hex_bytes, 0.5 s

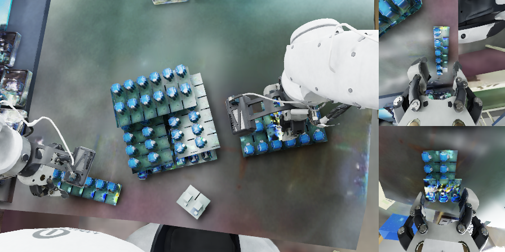R 55 753 220, -20 98 -4, -17 1 99, 90. L -391 742 104, 21 97 -14, -24 -9 -97, 55. Camera 843, -17 95 26, 98 17 0

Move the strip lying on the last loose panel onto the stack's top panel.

B9795E6F380B8007D29848008008008008008008C8
